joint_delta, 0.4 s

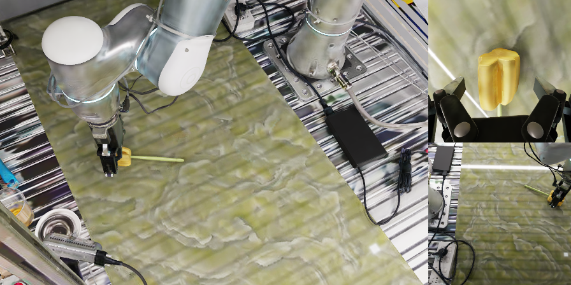R joints 9 -37 5 107 -5 54 46, 613 41 25, 0 0 -100, -49 -87 0, 86. Camera 650 550 999, -24 -39 -89, -88 47 3

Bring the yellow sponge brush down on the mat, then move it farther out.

R500506501500501493499507
